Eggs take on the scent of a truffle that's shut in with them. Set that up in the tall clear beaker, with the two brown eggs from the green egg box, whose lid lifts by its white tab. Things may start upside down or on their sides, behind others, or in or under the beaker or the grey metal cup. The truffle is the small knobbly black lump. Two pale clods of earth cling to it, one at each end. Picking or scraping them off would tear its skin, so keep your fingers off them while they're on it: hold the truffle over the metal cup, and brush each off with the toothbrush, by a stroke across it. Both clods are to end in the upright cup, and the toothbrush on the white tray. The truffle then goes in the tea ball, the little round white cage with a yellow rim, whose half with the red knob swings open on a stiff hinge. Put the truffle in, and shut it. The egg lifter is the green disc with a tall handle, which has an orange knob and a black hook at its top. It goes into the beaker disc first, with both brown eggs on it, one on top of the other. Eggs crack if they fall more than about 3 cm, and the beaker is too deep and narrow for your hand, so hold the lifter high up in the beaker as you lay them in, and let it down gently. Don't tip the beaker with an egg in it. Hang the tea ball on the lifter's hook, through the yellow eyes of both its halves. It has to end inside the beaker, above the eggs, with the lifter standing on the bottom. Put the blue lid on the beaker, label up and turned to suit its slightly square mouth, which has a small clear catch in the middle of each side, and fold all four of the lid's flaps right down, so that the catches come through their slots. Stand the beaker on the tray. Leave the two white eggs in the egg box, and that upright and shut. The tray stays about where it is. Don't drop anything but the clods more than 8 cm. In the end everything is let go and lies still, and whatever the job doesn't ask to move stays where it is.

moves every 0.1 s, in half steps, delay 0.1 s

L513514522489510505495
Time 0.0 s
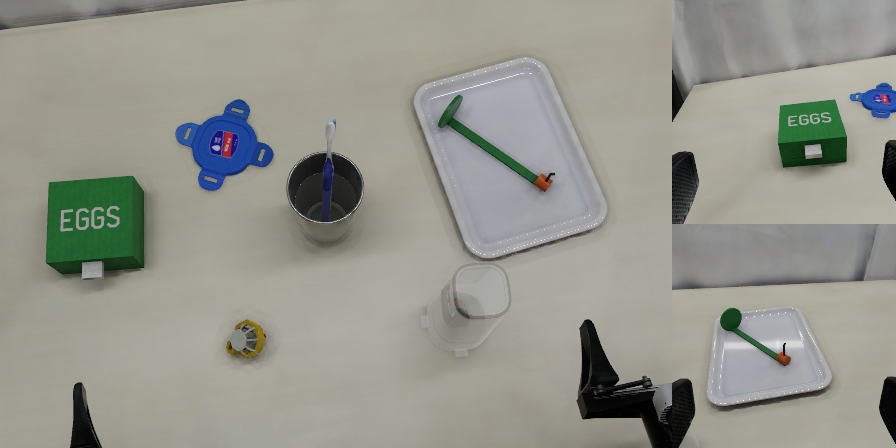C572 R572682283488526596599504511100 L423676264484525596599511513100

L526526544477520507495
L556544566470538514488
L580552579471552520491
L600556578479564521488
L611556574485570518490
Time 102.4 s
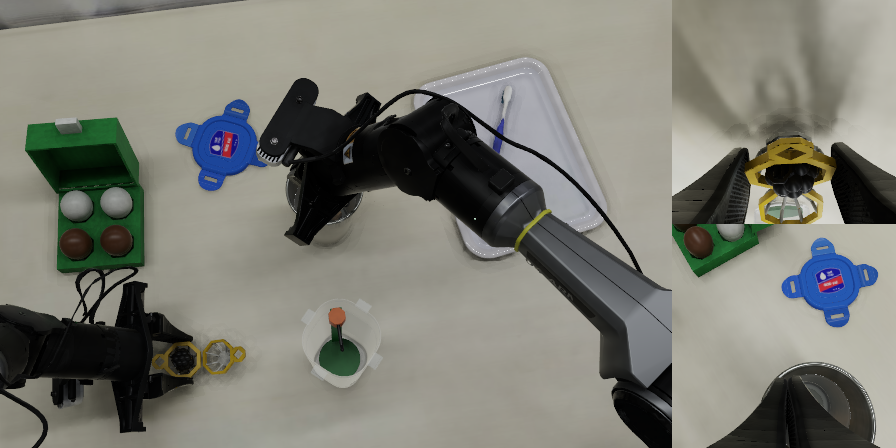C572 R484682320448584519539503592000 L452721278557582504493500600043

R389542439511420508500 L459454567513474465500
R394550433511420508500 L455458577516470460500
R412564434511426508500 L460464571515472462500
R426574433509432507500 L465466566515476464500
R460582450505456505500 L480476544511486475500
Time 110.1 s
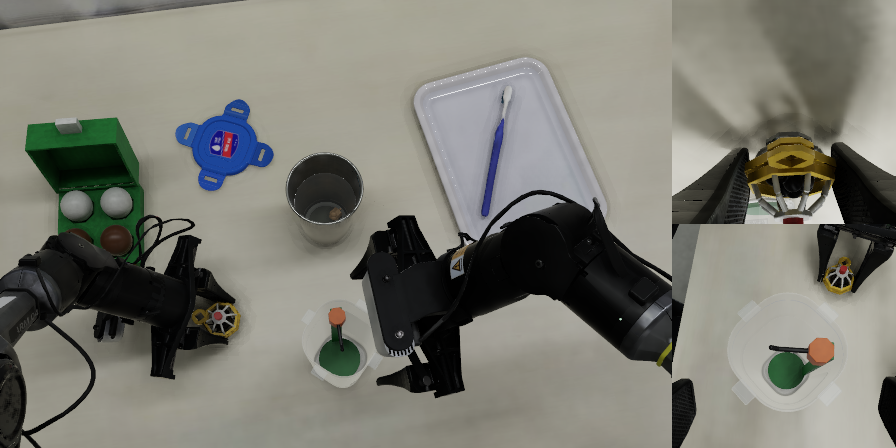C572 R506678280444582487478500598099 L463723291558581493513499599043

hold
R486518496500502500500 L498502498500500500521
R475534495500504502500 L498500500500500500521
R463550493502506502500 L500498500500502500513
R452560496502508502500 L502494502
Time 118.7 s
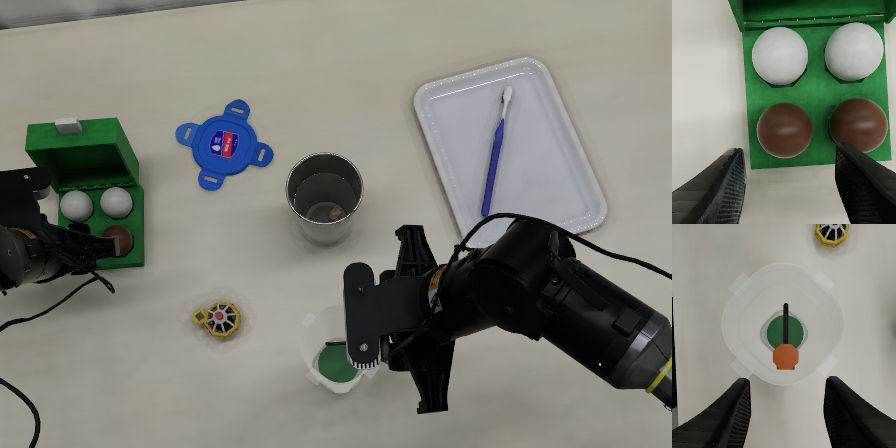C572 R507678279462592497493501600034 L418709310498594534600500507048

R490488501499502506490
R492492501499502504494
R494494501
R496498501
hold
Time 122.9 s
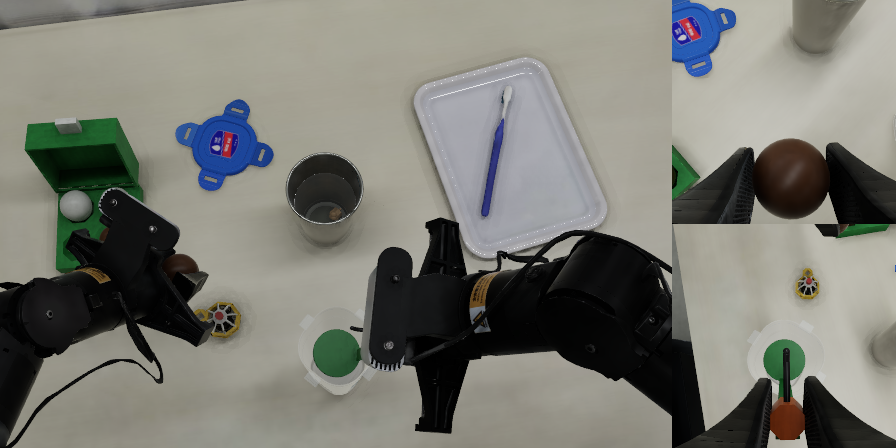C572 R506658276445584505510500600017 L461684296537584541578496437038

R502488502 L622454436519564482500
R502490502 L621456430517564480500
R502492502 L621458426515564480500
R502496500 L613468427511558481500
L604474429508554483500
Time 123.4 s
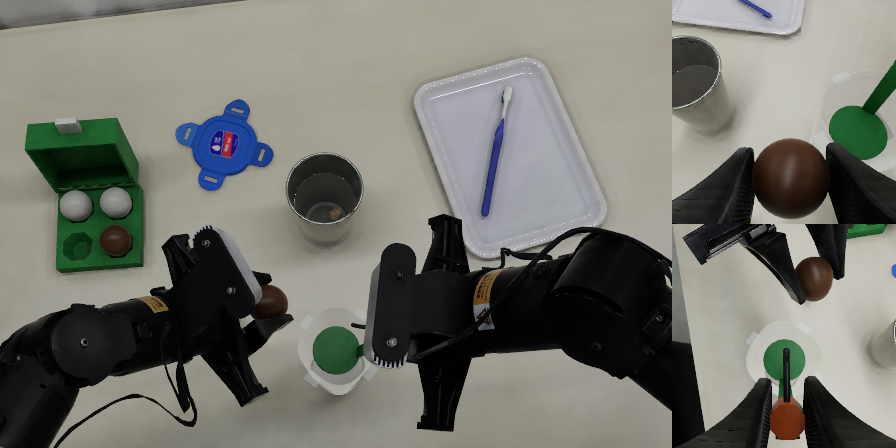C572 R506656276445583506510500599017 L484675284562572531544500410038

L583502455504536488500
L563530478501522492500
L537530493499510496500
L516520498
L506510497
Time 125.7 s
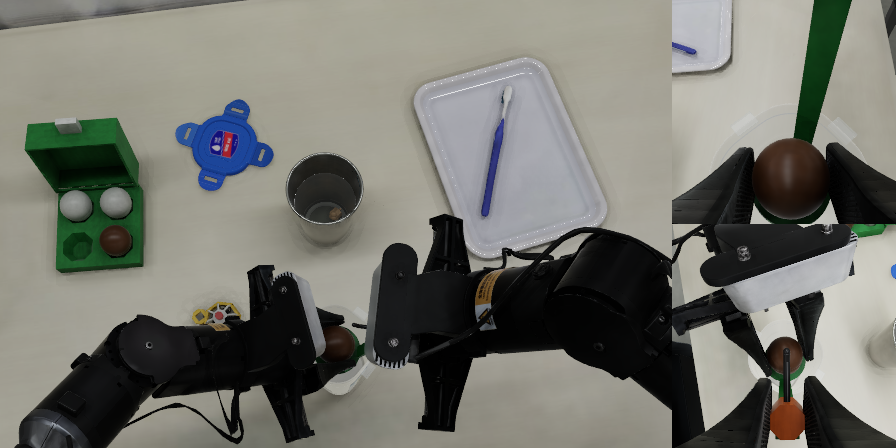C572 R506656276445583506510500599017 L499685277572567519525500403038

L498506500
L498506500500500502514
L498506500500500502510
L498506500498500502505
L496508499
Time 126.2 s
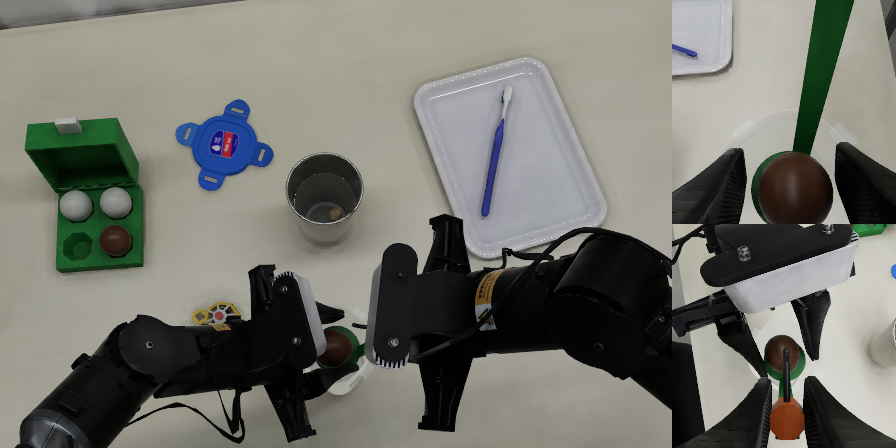C572 R506656276445583506510500599017 L499685277572566519525500403048

L496508499
L496506499
L496506499
L496506499
L498486500
L498466500
R498510500 L490446497
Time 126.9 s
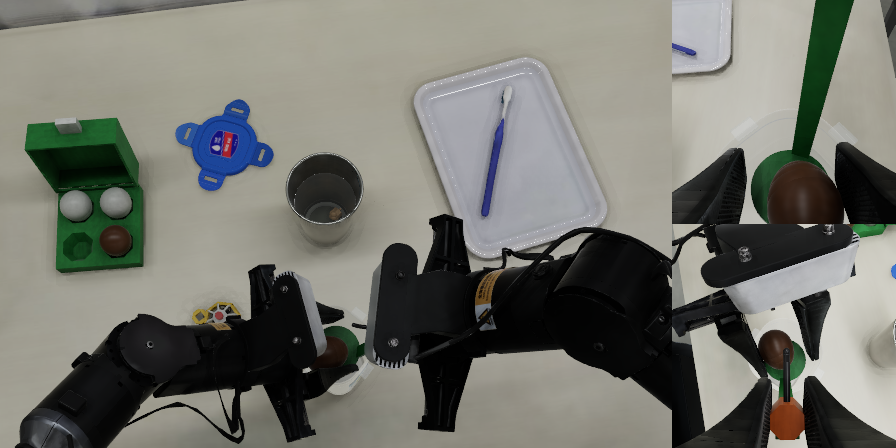C572 R506656276444583506511500599017 L499685277571568518524500403048

R494520501 L482428496
R492526501500500498500 L477414493505500495500
R487526504500500498500 L471412492505500493500
R485528504 L466446514502494498500
R485532504501500496500 L463478537499486504500
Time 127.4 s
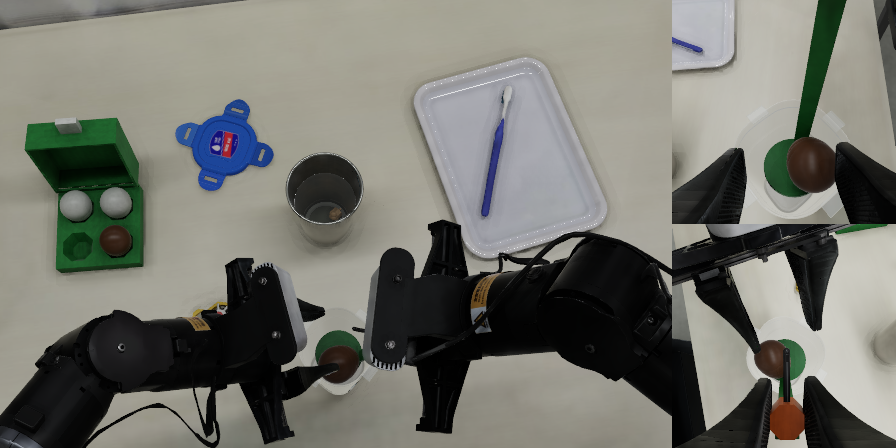C572 R506660276446584505511501599017 L493676276569570518525499403048

R487526504 L456502555499480508500
R491516505 L453514560497478510500
R493510507 L451518564497478510500
R493508507 L465506550499484506500
R493508505 L463506549501482506500
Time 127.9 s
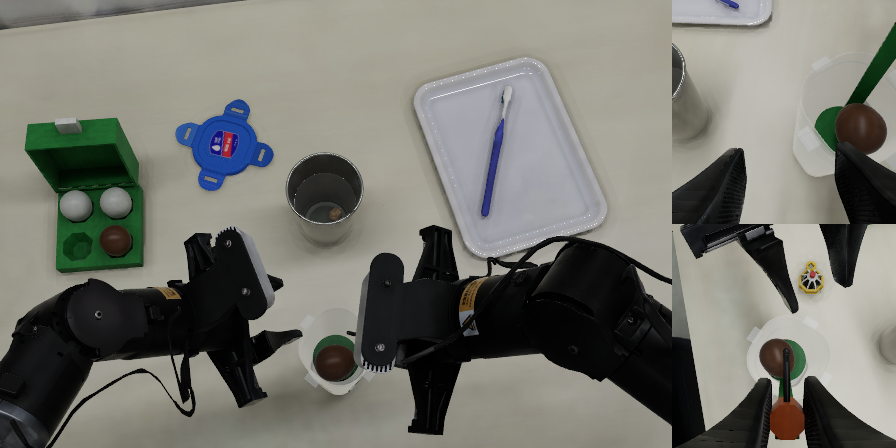C572 R505662275447584504511501599017 L483682286560577521538496407048

R495508505 L455508552501480506500
R495506505 L445514561501476508500
R497504504 L459506551501482506500
L455506548501482506500
L449508550501480506500
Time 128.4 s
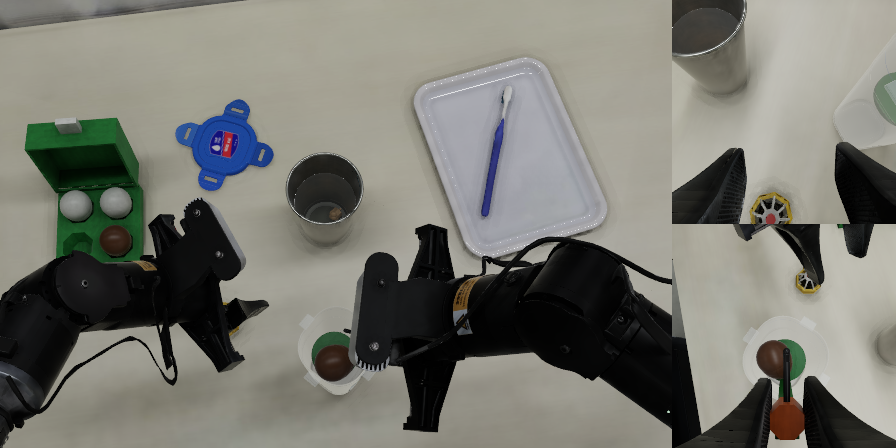C572 R504663276447585505511500599017 L474688293552582524548496412048

L438514556501478508500
L453506546503482506500
L450506544503482506500
L443508545501480508500
L431514549499478508500
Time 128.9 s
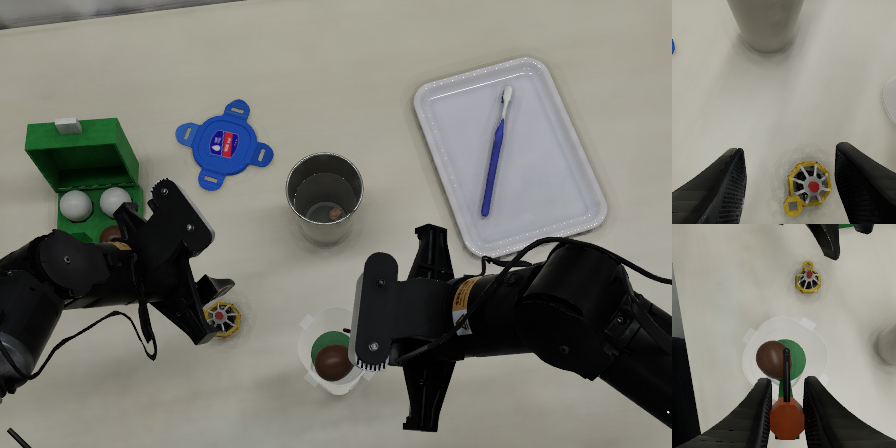C572 R504663276447585505511500599017 L463694300544586526558496419048

L448506541501482506500
L445508537503482506500
L438510538503482508500
L428516541501478508500
L443506537503482506500
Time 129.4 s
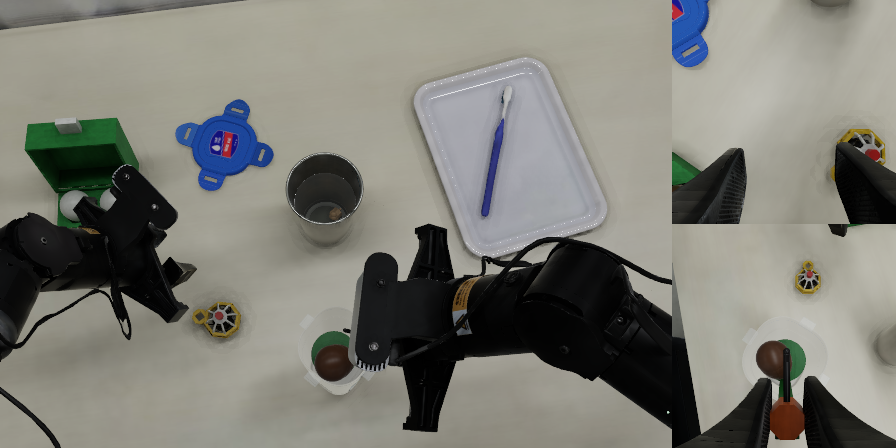C572 R504663276447585505511500599017 L449702305533591527569496427048

L443506533501482506500
L441506530501484506500
L437508530501482508500
L444504527503484506500
L460496525505488505500
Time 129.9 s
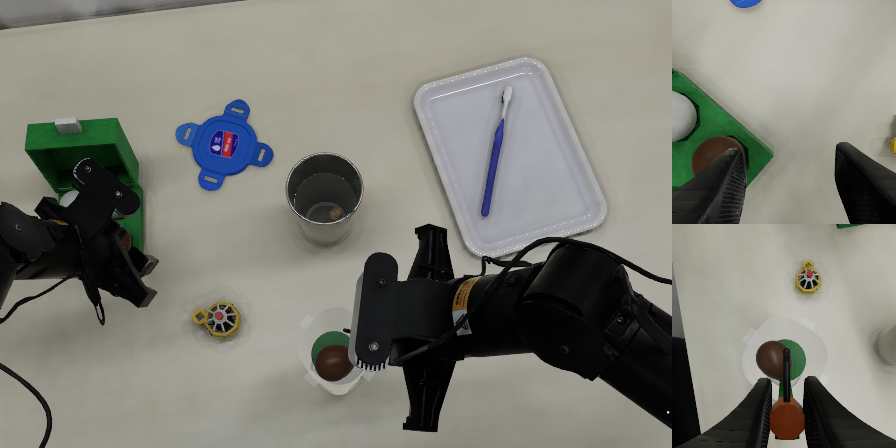C572 R504663276447585505511500599017 L438707308526593525575497435048

L468492524506490503500
L473492523506492503500
L473490521506492503500
L477490519506492503500
L479488521508492503500
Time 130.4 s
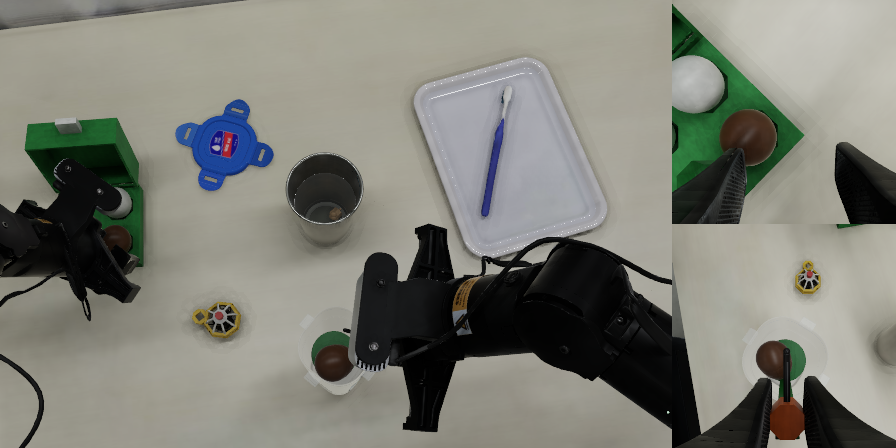C572 R504663276447585505511500599017 L432710309522594524579497438048

L481486522508494503500
L479486521508494503500
L481486520506494501500
L485484520506494501500
L491482519508496501500
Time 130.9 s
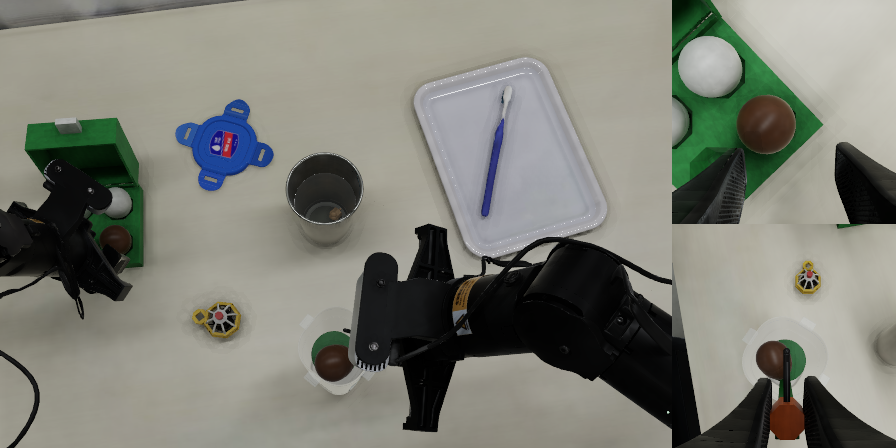C572 R504663276447585505511500599017 L428712309520595524581498441048

L496480518508498501500
L498480518508498499500
L498480516508498499500
L498480516508498499500
L498482516508498499500
L500484512506498499500
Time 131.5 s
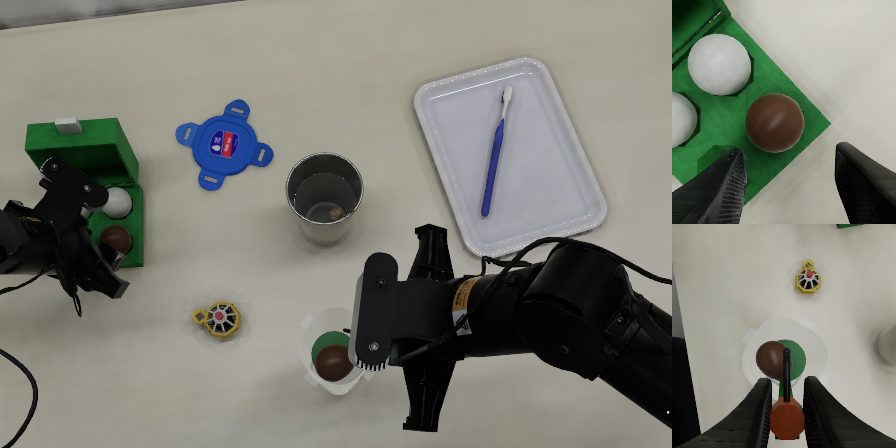C572 R504663276447585505511500599017 L428711310520595525581499441048

L501486508
L501490504
L502496502
hold
hold
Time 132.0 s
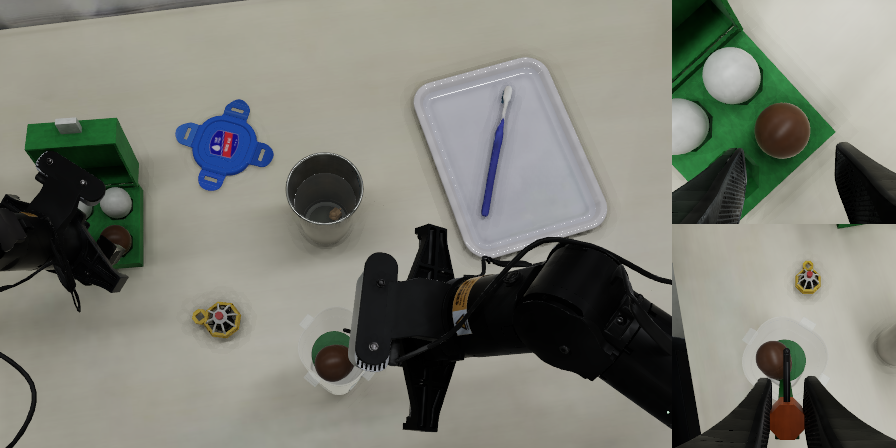C572 R504663276447585505511500599017 L428710311520594527582500442048

hold
L503520508
R500502500 L508540517
L509552519
L512556518
L512548514
L513542512
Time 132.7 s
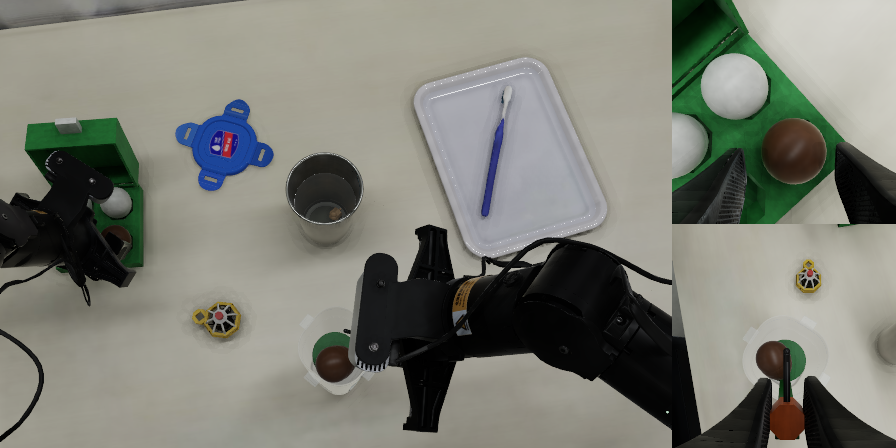C572 R504664276447585505511500599017 L428717315520594528582500443048

L509528505
L508518501
L506512499
L504512499
L505512497
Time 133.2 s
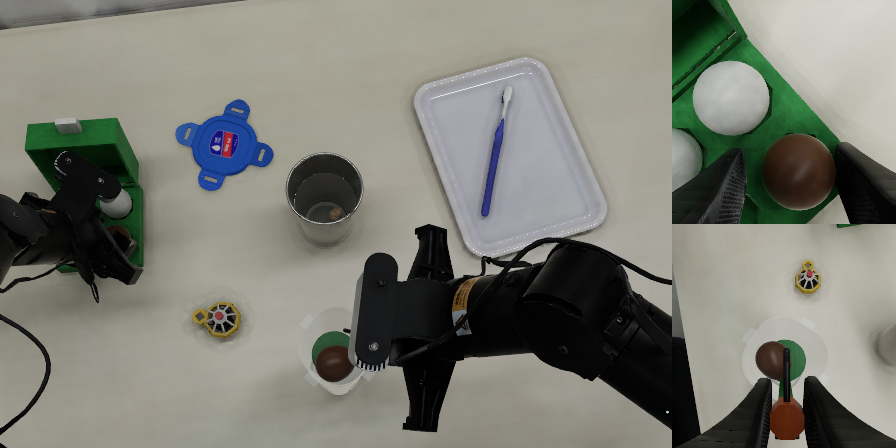C572 R504663276447585505511500599017 L429719316519594529582500443048

L505508497
L502502498500500500495
L500500498500500500495
L500500498500498500490
L501500496500500500490
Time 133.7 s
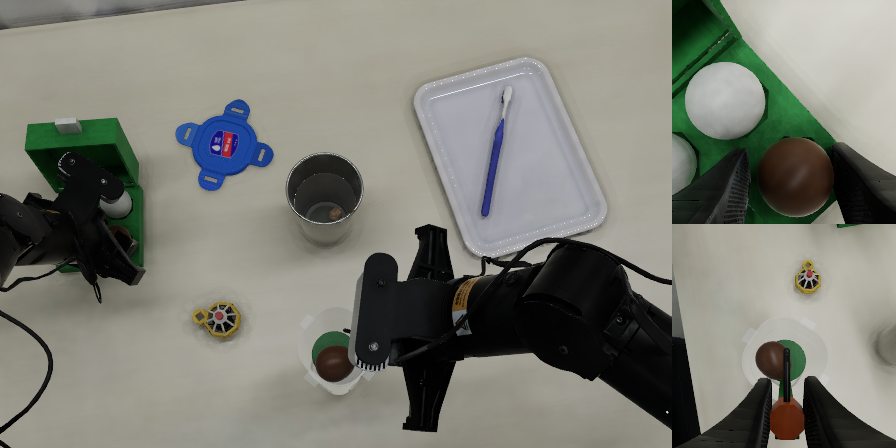C572 R504664276447585505511500599017 L429720316520594528582500442042

L501500496500500500490
L499500496500498500490
L499500496500498500495
L499500496498498500495
L499474496498500502495
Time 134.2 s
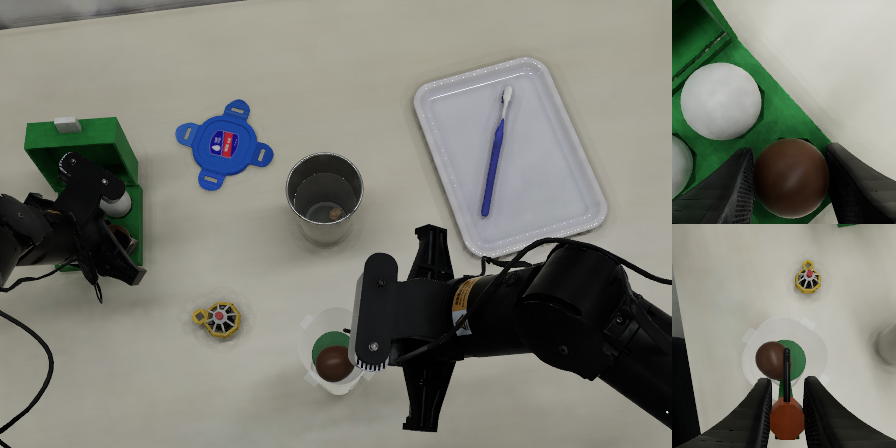C572 R504664276447585505511500599017 L430720316520594528582500442038

L499446496500500502505
L517428490500506498500
L536420487501512496500
L549422482499514494500
L560430476499516492500
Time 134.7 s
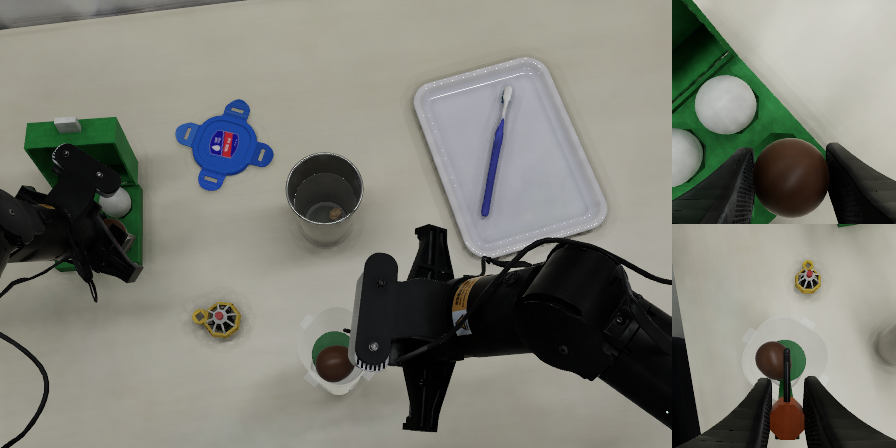C572 R504664276447585505511500599017 L432710315521593529581500441038

L567438471499518492500
L571442469501520492500
L556458473499516492500
L557460467499516490500
L562458462499516490500
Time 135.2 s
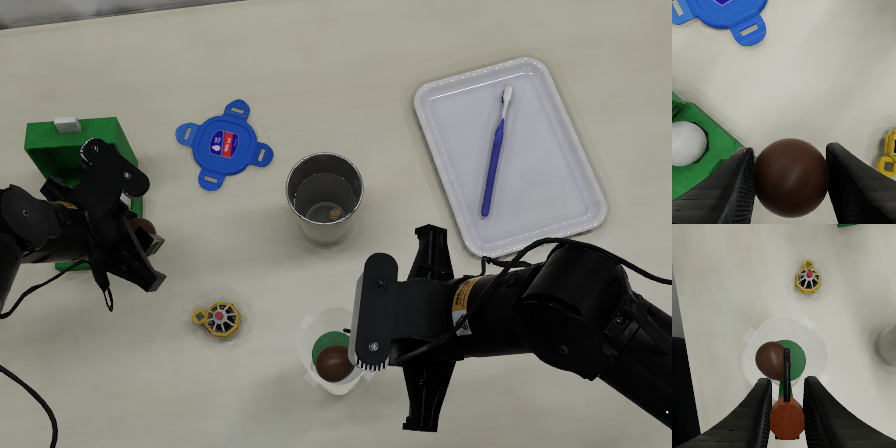C572 R504664276447585505511500599017 L444699311528592528574498433038

L570450457500520488500
L557460465499516490500
L557460463501516490500
L562458462504518488500
L570450457506520487500
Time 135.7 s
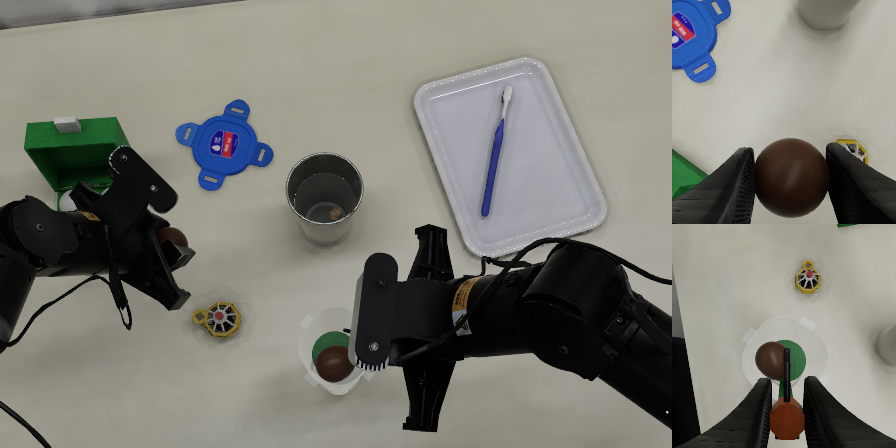C572 R504664276447585505511500599017 L455691305536589527567495426038

L555460463504516488500
L555460463504516488500
L560460462506518487500
L570454457510522485500
L553464465506516487500
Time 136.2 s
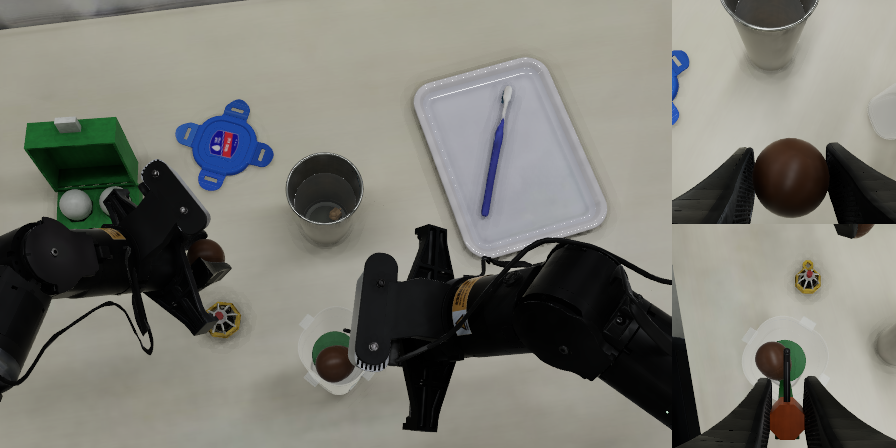C572 R504664276447585505511500599017 L467682299546584528558495419038

L555466463508518487500
L562466460510520485500
L571464455512522484500
L573464449512524484500
L571466449512524484500
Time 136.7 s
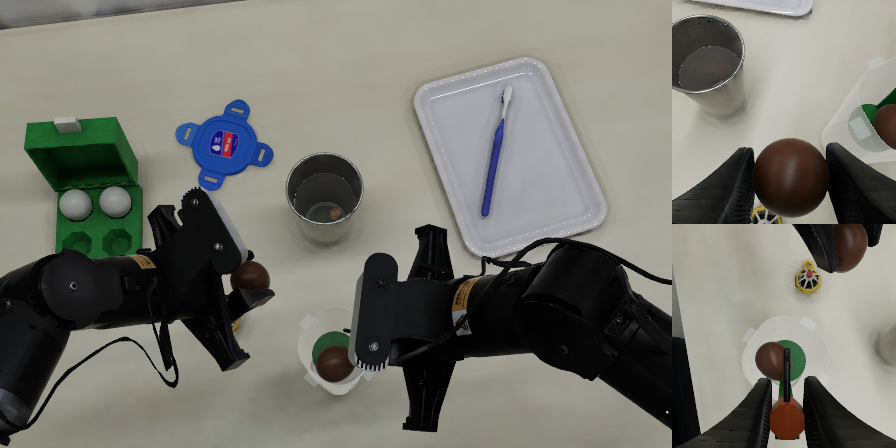C572 R504664276447585505511500599017 L479676291557578526546496411038

L569470451512524484500
L565480450510524485500
L557490453510522487500
L548494458507520491500
L539496467507516493500
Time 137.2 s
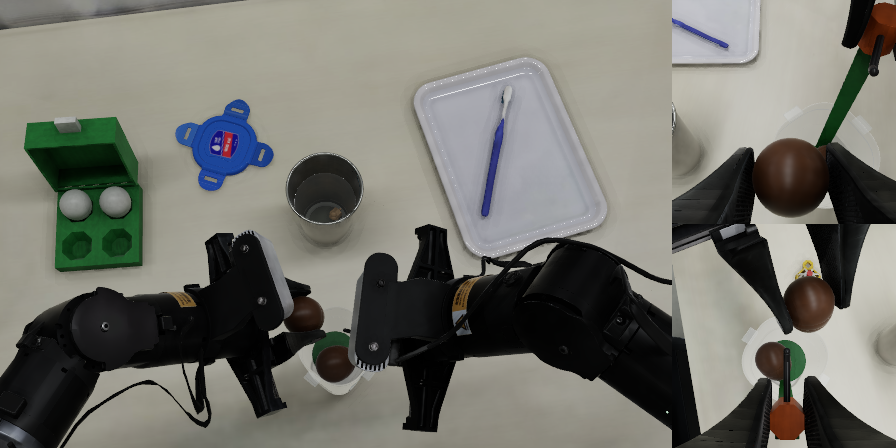C572 R504664276447585505511500599017 L492673281568570521531498405038

L529502480505510495500
L521510491503506496500
L517512496
L514516500
L514518500
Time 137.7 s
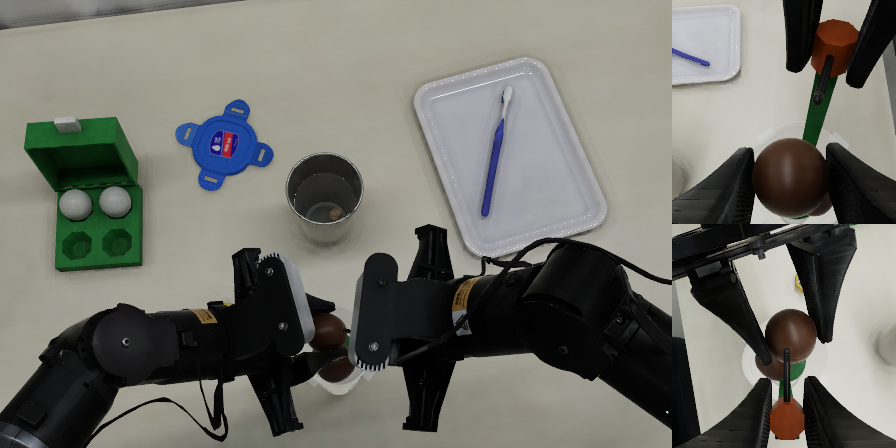C572 R504664276447585505511500599017 L497674278571568519525501403038

L514518500
L514518498
L512514498
L508510497
L506506499
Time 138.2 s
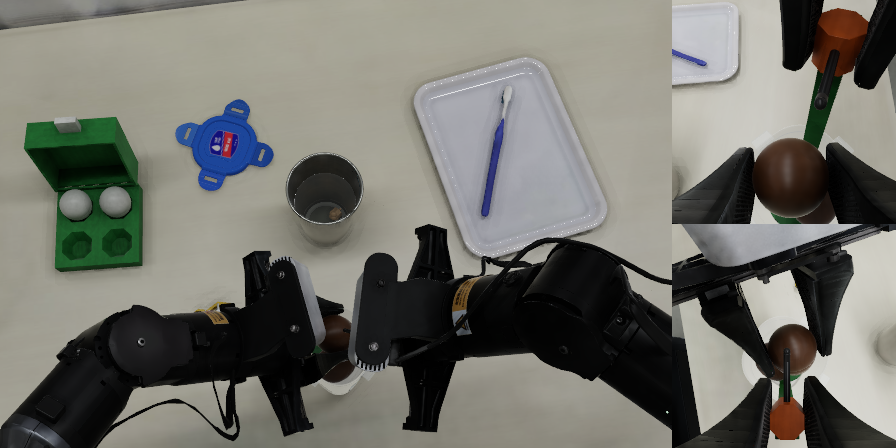C572 R504664276447585505511500599017 L499677278571568519525501403038

L504504499
L504504499
L504504499
L502502498
hold
